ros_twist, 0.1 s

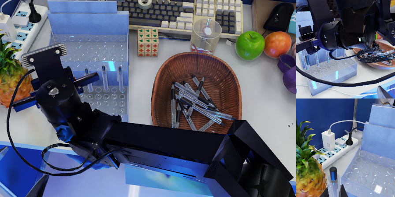R 428 170 184, 89 40 -21, 41 -91 1, 9. L 216 185 185, 83 -55 -2, -55 -83 -1, 88. Camera -3 -1 724, 55 -5 -83, -4 -100 4

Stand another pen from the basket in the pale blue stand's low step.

right_twist: {linear: {x: 0.007, y: 0.008, z: -0.005}, angular: {x: 0.00, y: 0.00, z: 0.00}}
right_gripper: {position: 0.000}
left_twist: {linear: {x: 0.000, y: 0.000, z: 0.000}, angular: {x: 0.00, y: 0.00, z: 0.00}}
left_gripper: {position: 0.088}
